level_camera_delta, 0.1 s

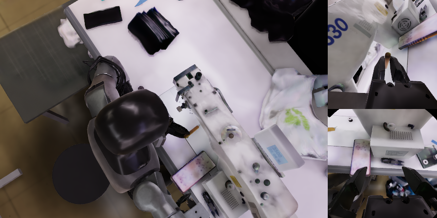R 108 958 -136, 54 74 40, 60 0 -80, 81. L 77 976 101, 91 13 -38, -33 78 -53, 11. Camera 1051, 0 98 19, 100 0 0

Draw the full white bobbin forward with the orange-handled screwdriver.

R500500500500500500501 L520499500498495497489
